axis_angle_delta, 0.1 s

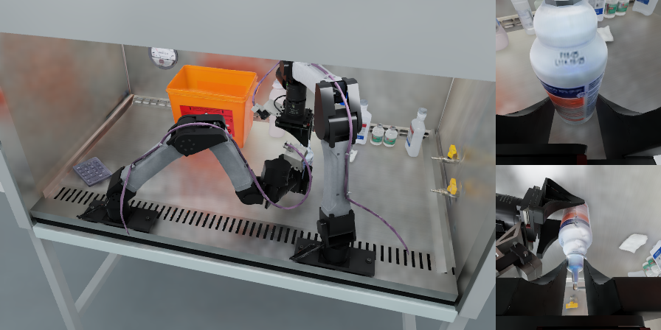R 294 -177 156, -1 -1 -100, 100 -9 -1, 23. L 291 -181 29, 92 -37 -9, -37 -93 -2, 57. Camera -741 -257 907, 75 18 -64, 24 -97 0

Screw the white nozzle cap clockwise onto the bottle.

right position: -0.1 -0.1 -0.7; rotation: 0.01 0.03 -1.00 5.6; gripper: 0.0
left position: 0.0 -0.1 -0.1; gripper: 4.4
